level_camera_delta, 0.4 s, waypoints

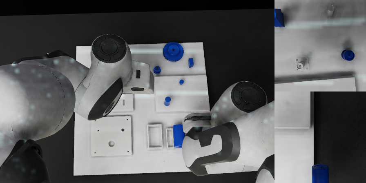R 217 959 224, 0 100 1, 100 0 4, 13. L -56 942 326, 0 100 2, 100 0 -5, 0. Camera 1006, 0 95 33, 100 0 0

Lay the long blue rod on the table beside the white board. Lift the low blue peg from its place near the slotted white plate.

R531496520500500500494 L501506499499500501532
